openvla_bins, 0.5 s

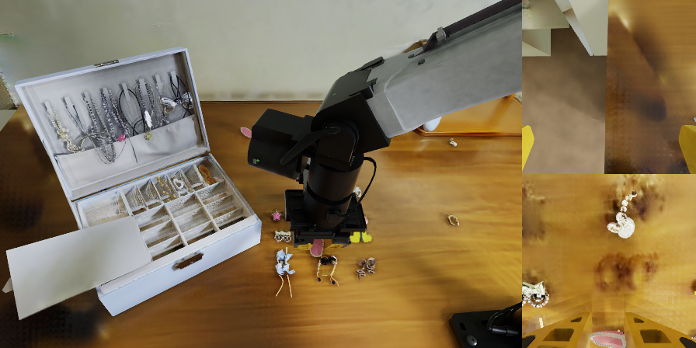R 84 103 513, 0 66 75, 100 0 0, 20. L -499 -159 332, -7 29 95, 100 -5 9, 94. Camera 453, 4 -70 -71

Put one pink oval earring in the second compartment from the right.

112 107 111 118 60 106 0 128 128 128 128 128 128 255
